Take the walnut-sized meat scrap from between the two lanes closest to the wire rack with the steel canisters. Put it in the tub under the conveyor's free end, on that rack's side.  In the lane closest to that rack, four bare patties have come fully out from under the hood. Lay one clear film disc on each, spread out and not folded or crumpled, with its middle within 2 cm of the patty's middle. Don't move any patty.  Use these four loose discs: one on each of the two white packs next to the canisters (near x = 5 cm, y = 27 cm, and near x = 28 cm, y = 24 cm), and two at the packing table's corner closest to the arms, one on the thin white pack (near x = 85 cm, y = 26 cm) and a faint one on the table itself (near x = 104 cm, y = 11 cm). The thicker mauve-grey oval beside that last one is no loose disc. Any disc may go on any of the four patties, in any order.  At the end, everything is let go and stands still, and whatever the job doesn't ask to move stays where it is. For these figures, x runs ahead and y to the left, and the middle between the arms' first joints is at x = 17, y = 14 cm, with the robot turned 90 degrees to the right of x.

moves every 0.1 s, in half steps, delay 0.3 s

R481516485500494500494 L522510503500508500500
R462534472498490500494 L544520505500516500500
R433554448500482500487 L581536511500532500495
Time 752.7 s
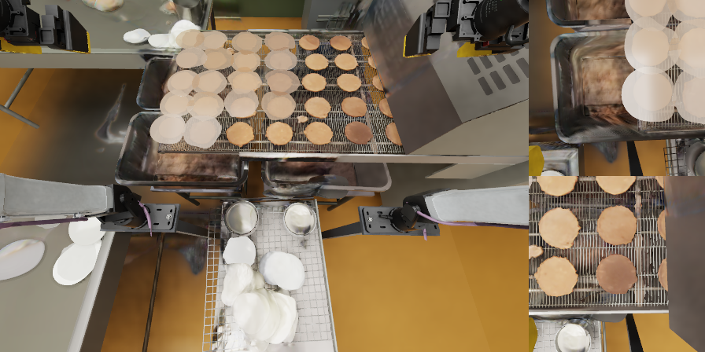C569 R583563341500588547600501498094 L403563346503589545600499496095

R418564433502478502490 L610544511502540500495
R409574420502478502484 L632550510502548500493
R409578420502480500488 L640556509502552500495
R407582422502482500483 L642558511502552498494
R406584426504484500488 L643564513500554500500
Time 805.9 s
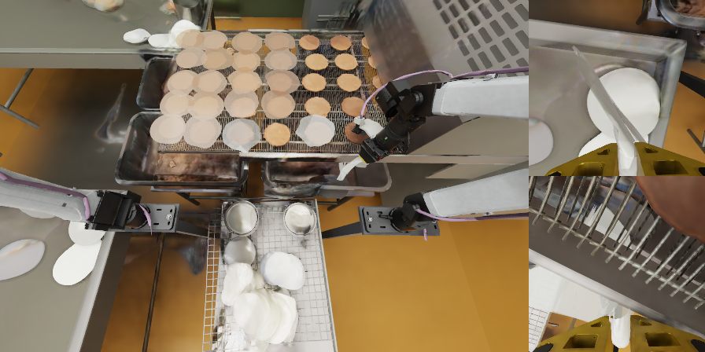C569 R583636319491599489586513549008 L339616298499598521600499509008

R503462679556446503493 L610452607500530498493
R500500500500500500493 L500500500500500500493
R500500500500500500493 L500500500500500500493
R500500508508514498493 L492506494
R499500510506508498493 L517504519500510496493
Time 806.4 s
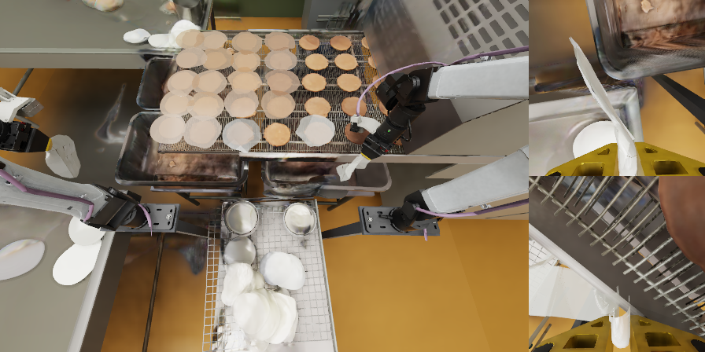C569 R583635321489597480572522566008 L358608320505598521599498485008

R499500510506506498493 L507504508
R499500510506506498493 L504504504
R499500510506504498493 L504504504
R499500510506504498493 L504504504
R499500510506504498493 L504504504
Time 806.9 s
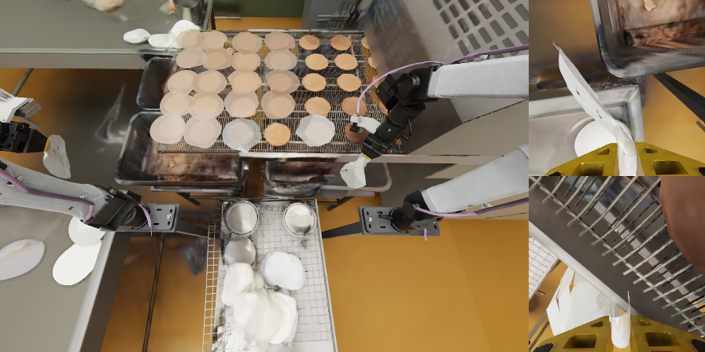C569 R583635322489597481573522565008 L356608319503598520599500486008

R499500510506502498493 L504504504
R499500510506502500493 L504504504
R499500510506502500493 L502504502
R499500510506502498493 L502504502
R499500510506502498493
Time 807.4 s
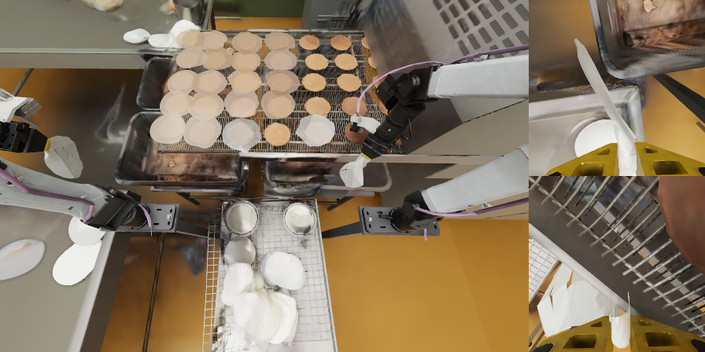C569 R583635322488597481574521564008 L357608319504598521599499485008

R499500510506502498493
R500500508
R500500508
R500500508
R500500508
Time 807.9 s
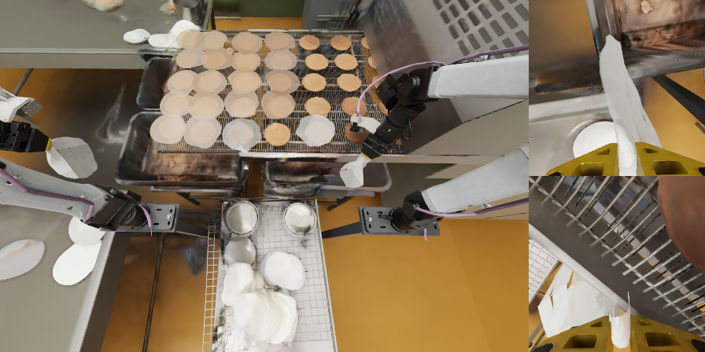C569 R583635322488597481574521564008 L357608319505598521599498485008

R500500508
R500500508
R500500508
R500500508
R500500508
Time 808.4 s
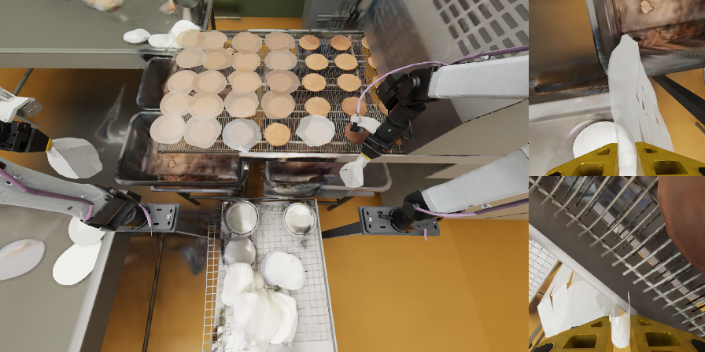C569 R583635322488598481574521564008 L357608319505598521599498485008

R500500508
R500500508
R500500508
R500500508
R500500508
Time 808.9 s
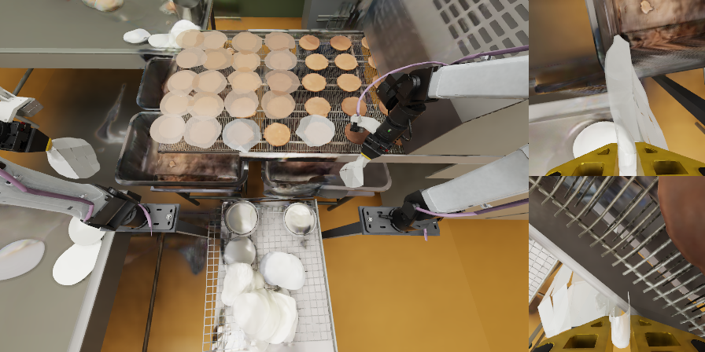C569 R583635322488598481574521564008 L357608319505598521599498485008

R500500508
R500500508
R500500508
R499500510
R500500508
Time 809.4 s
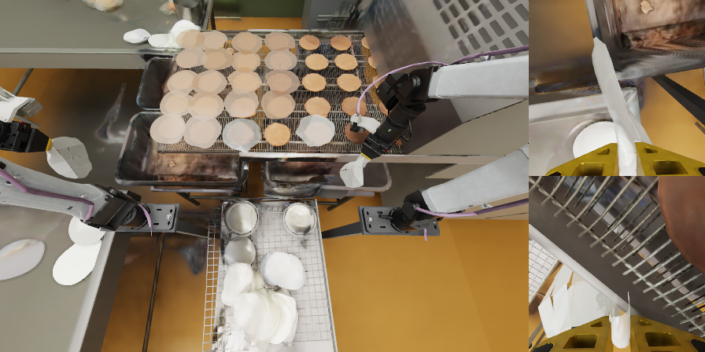C569 R583635322488598481574521564008 L357608319505598521599498485008

R500500508
R500500508
R500500508
R500500508
R500500508
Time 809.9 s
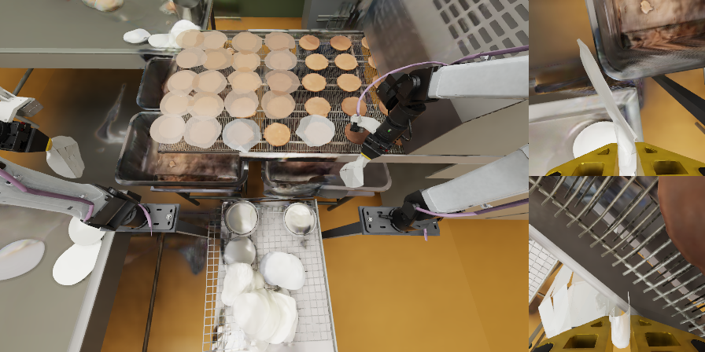C569 R583635322488598481574521564008 L357608319505598521599498485008

R500500508
R500500508
R500500508
R500500508
R500500508
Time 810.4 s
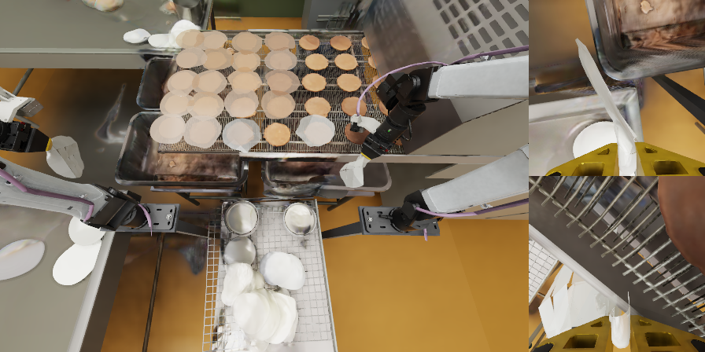C569 R583635322488598481574521564008 L357608319505598521599498485008

R500500508
R500500508
R500500508
R500500508
R500500508
R500500508
R500500508
R500500508
R500500508
R500500508
R500500508
R500500508
R500500508
R500500508
R500500508
R500500508
R502500508
R502500508
R500500508
R500500508
R500500508
R502500508
R502500508
R502500508
R500500508
R500500508
R500500508
R502500508
R502500508
R500500508
R500500508
R502500508
R502500508
R500500508
R500500508
R502500508
R502500508
R498496494512502495493 L515494513500502500493
R497492480521504489493 L530486528500506500493
R498488466523506483493 L549476545502510498493
R499484456521508481493 L557464554504510500493
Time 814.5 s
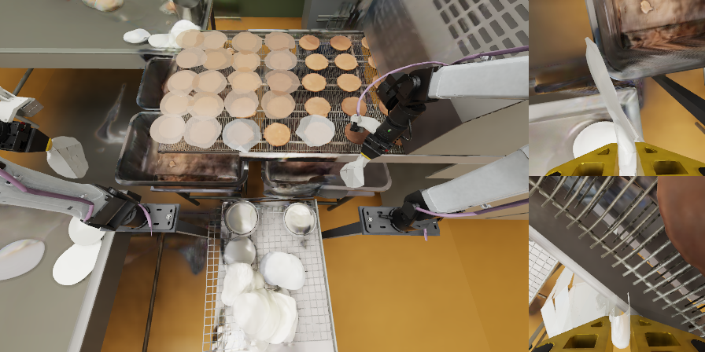C569 R583635322488598483574521564008 L357608320505598521599498485008

R499488444515510485493 L586446559506518502493
R500492438509510489493 L610430563508526506493
R500492434504510492493 L629422560511532509493
R498492432500508496493 L635426556513534509493
R496476430500500498493 L637438547512532507493
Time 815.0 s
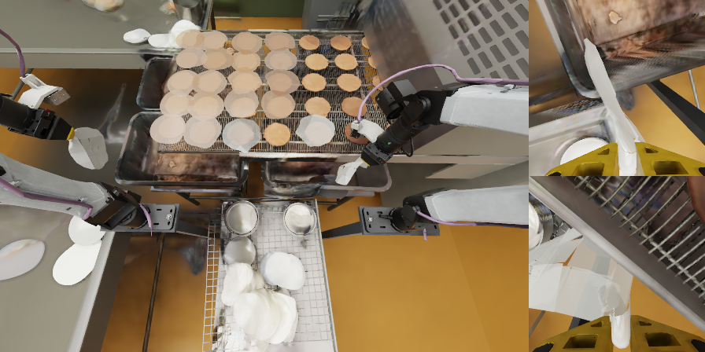C569 R581633317495600502576503565008 L373607329513598515595492470008

R494462430500494498493 L640446543510532505493
R493432453504484496493 L642454537510530505493
R493410476504478494493 L644458533510530503493
R490390505510472495493 L645466527510530503493
R485382519514466495493 L645476523508528500493
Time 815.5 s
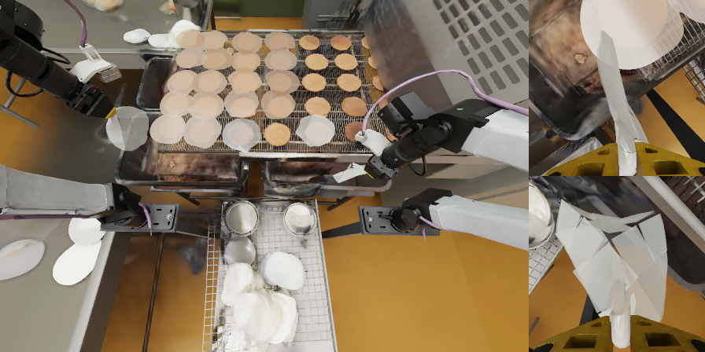C569 R579626303496600507573498568008 L409597339516598512577495436008

R484388533517458491493 L644486511506528500493
R481396545519452487493 L644490503508526498493
R480414567521450481493 L643488485508526498493
R481428577521450477493 L644488473508524498493
R483442587524450475493 L639488459508524497493
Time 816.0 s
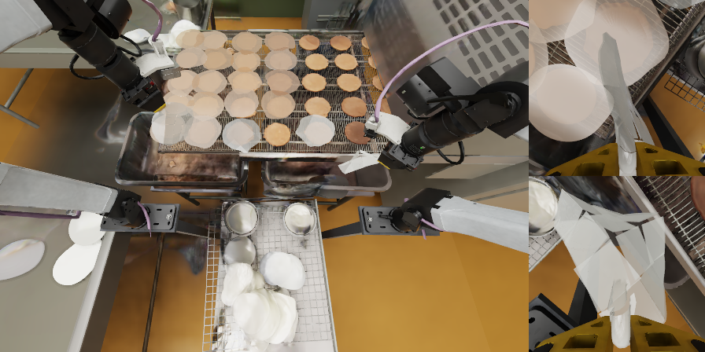C569 R576605307495599516561490578008 L438596339518598507556496417008

R480446593527450478493 L635488450508524497493
R482446595529450478493 L628488436508522495493
R482448595527450478493 L627488426508522495493
R488452589525456480493 L619498419508522495493
R491458580521460481493 L619506421508522495493
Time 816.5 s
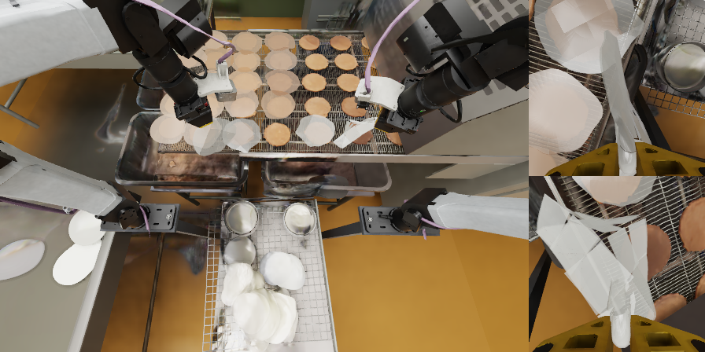C569 R568591328496593535533468589008 L471597326519598502529496404008

R499472546511470485493 L618530439506520494493
R505486520503480486493 L619548455506520494493
R506494504499490490493 L615566485504516494493
R506494502498494494493 L612574505504516494493
R506494502 L593562550504514494493
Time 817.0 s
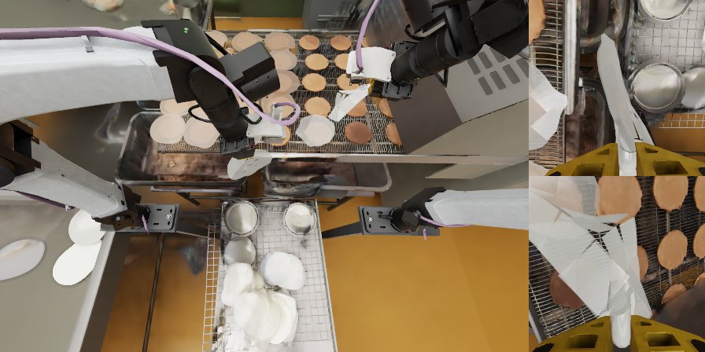C569 R565585342493588547513454588008 L493603308520598499508498400009

R506494500 L577550583504512494493
R506498498 L555526612504510492493
R504500498 L538510635505506490493
L526502636505506490493
L520504627503506490493
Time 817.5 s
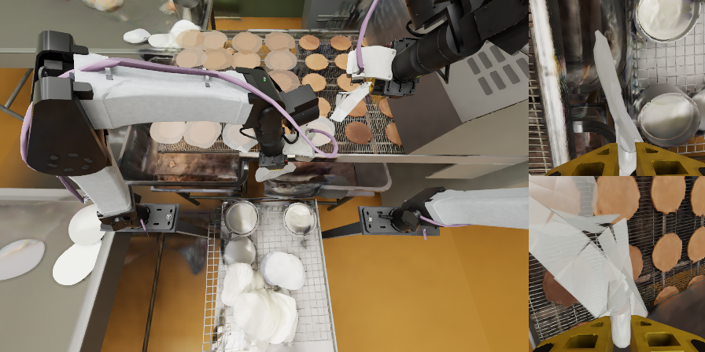C569 R565584343494588548508453588008 L511622315517599497498497400009

L517512613502508492493
L515516607502506492493
L514518601502506494493
L514518599502506494493
L512516591502504492493
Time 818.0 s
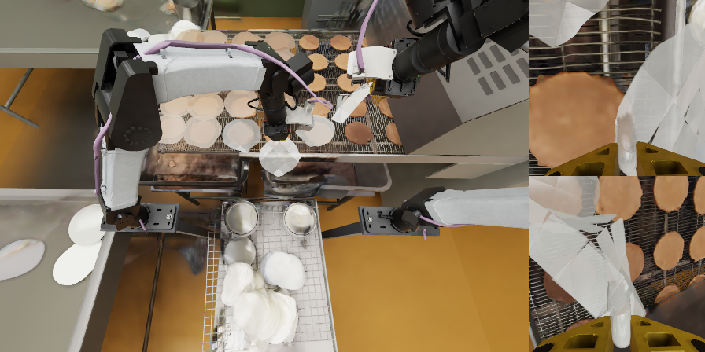C569 R565584342494588547508454588008 L514626337519598498498498400009

L511514585502504492493
L509502557500504494493
L510494535502502492493
L511490519502502492493
L507488514502502494493
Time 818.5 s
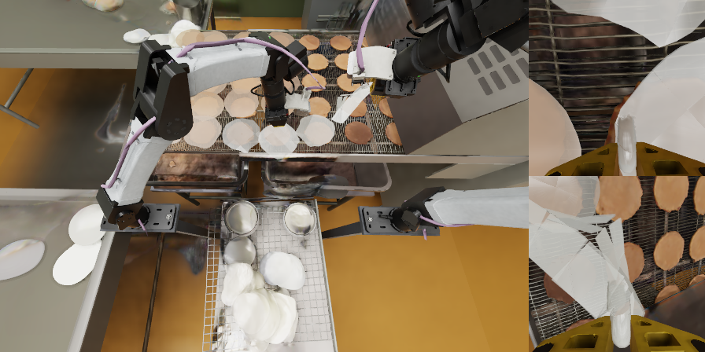C569 R565584342494588547508454588008 L515632354519598498497498400009

L507488514502500494493
L509488515502500494493
L505492512
L502498508
L496502506
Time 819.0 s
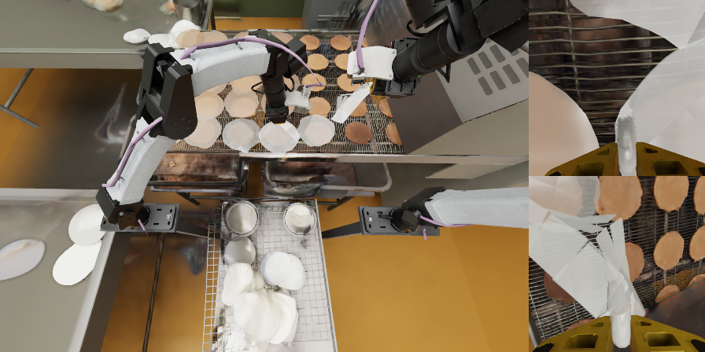C569 R565584342494588547508454588008 L516631356520598498496499400009

L498504502
hold
hold
hold
hold
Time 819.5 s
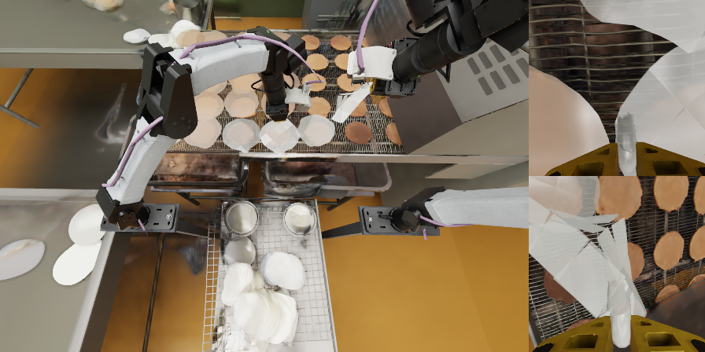C569 R565584342494588547508454588008 L516631357521598498496499400009

hold
hold
hold
hold
hold
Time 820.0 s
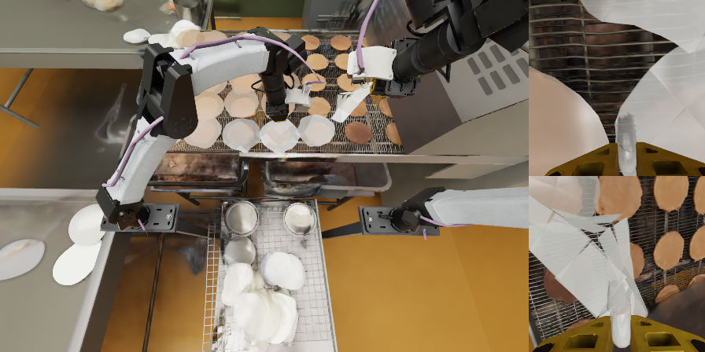C569 R565584342494588547508454588008 L516631357521598498496499400009

hold
hold
hold
hold
hold
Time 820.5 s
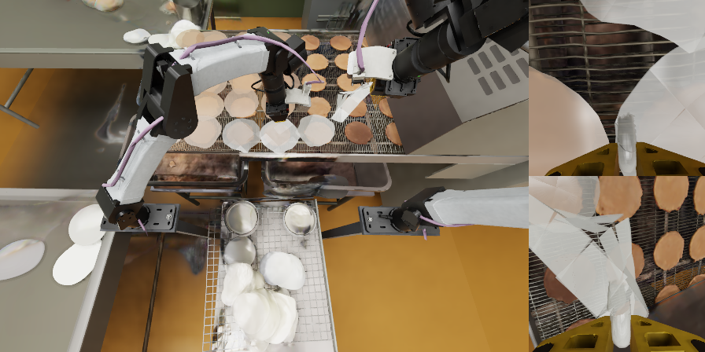C569 R565584342494588547508454588008 L516631357521598498496499400009

hold
hold
hold
hold
hold
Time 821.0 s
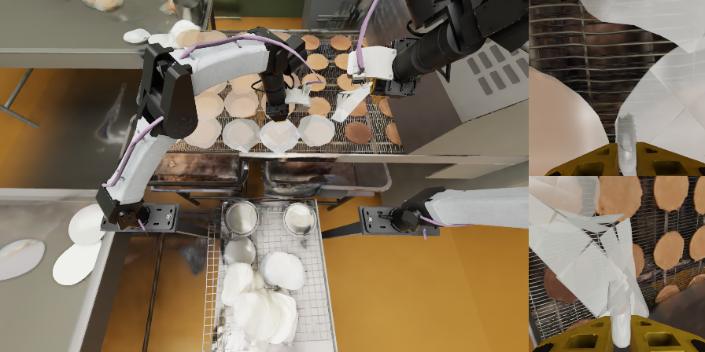C569 R565584342494588547508454588008 L516631357521598498496499400009

hold
hold
hold
hold
hold
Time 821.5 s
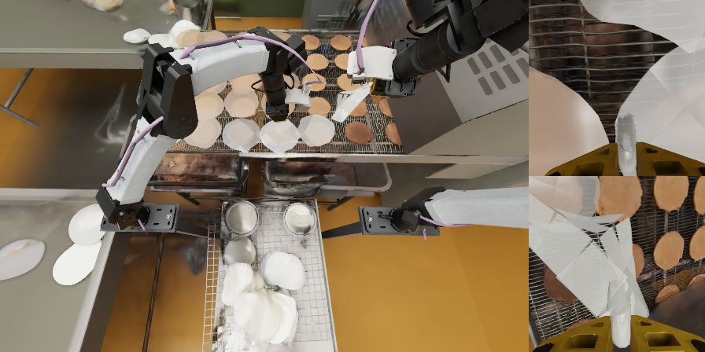C569 R565584342494588547508454588008 L516631357521598498496499400009

hold
hold
hold
hold
hold
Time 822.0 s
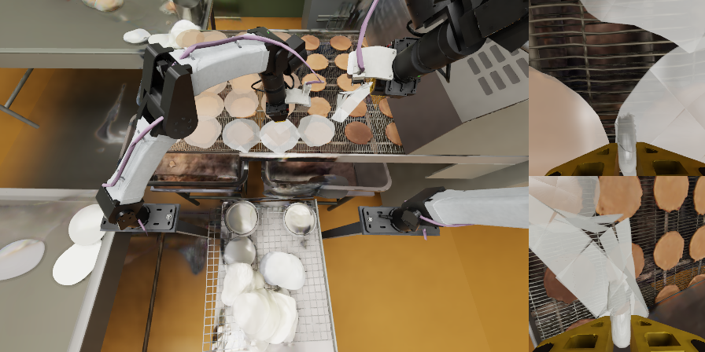C569 R565584342494588547508454588008 L516631357521598498496499400009

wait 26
L496504504
L492510507500498502493
L494510506498498502521
L494510506498498502521
L494508508500498500516
L494510506
L492512505
L490512503
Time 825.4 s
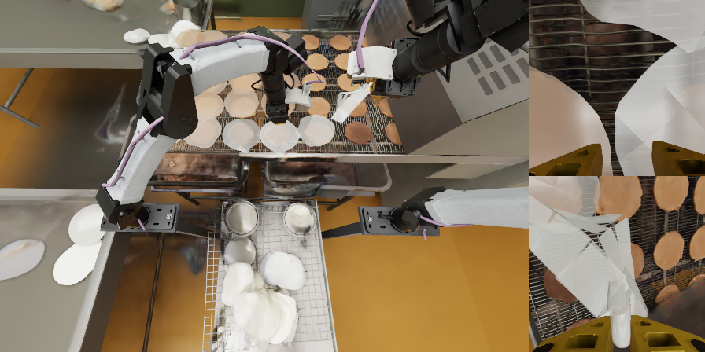C569 R565584342495588547508454588008 L516631357521598498496499400028

L490512501
L494504500
L498498498
R480500501500484500493 L490466495498500494500
R460500504500468500493 L483436491499500488500
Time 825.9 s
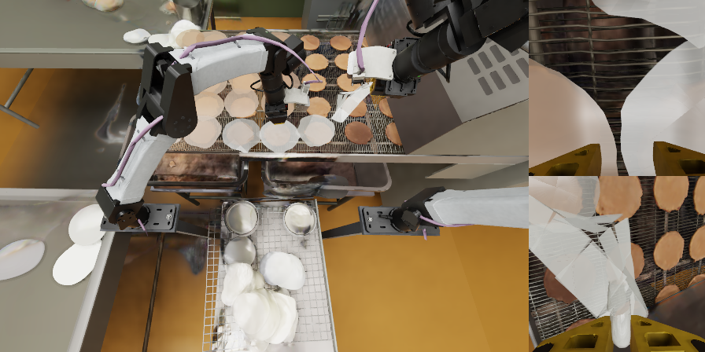C569 R565584342495588547508454588008 L515632358521598498497499400029

R438498504500452500493 L471394484500502468500
R422498505498442502493 L471348484503506446500
R414500501498436502493 L470342474503512426512
R410500498498434504493 L470368464499518416512
R408498496498432504493 L469418446489524415515
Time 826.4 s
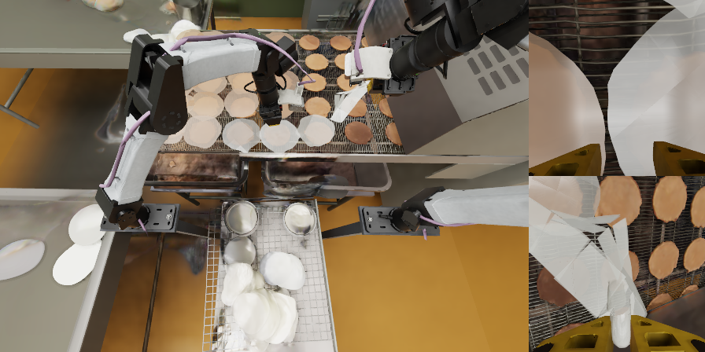C569 R563584344491588546497453588008 L510630357526597496498496400029

R408496496498432504493 L470450436483530417510
R406498494498432504493 L474460430479534415514
R406498492498432504493 L474452430479534413510
R408500490496430504493 L474442428478534408514
R409500488496430504493 L472436428475534410510
